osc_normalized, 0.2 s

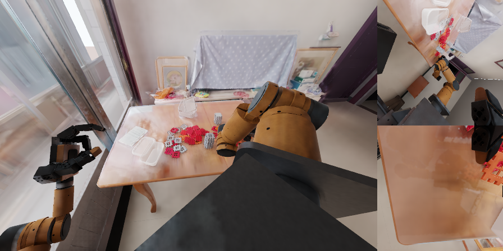R 297 -751 45, 9 -9 -99, -31 94 -11, 52, tips -93 -72 150, -111 -134 151, -80 -143 151, -38 -91 42, -19 -109 35. L 523 41 328, -39 -92 2, 92 -39 10, 69, tips -93 70 152, -117 143 154, -92 160 151, -37 91 42, -18 109 35. Base. Head -38 42. Camera 79 -39 679, 59 -46 -66, -61 -79 0

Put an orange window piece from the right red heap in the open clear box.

[0.019, -0.001, 0.013, -0.031, 0.001, 0.022, 0.33, 0.000, 0.000, 0.000, 0.000, 0.000, 0.000, 0.000, 0.000, 0.000, 0.000, 0.000, 0.000, 0.000, 0.000, 0.000, 0.000, 0.000, 0.000, 0.000, 0.000, 0.000, 0.10, 0.000, 0.000, 0.000, 0.000, 0.000, 0.000, 0.000, 0.000, 0.000, 0.000, 0.000, 0.000, 0.000, 0.000, 0.000, 0.000, 0.000, 0.000, 0.000, 0.000]
